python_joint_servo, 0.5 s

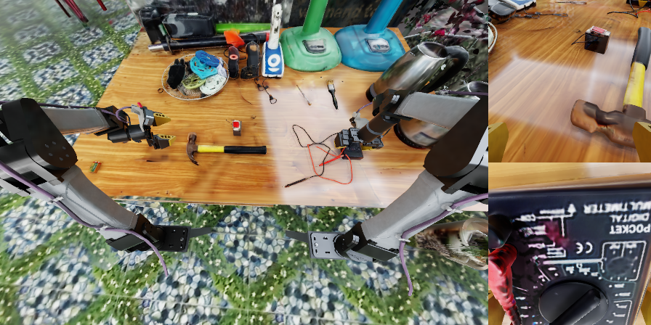R joints -17 122 86 -54 0 -13, 372 -424 15, -1 0 -100, -6 -100 0, 93. L joints 25 121 74 -43 72 89, 398 324 88, 40 -86 -31, -90 -43 1, 89. Camera 54 2 572, 39 4 -92, 4 -100 -2
right.servo_j([-0.297, 2.123, 1.492, -0.949, 0.000, -0.234])
right.gripper.move(0.093)
left.servo_j([0.436, 2.109, 1.294, -0.759, 1.250, 1.558])
left.gripper.move(0.089)

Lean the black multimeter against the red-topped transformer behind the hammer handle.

right.servo_j([-0.297, 2.123, 1.491, -0.949, 0.000, -0.234])
right.gripper.move(0.060)
left.gripper.move(0.090)
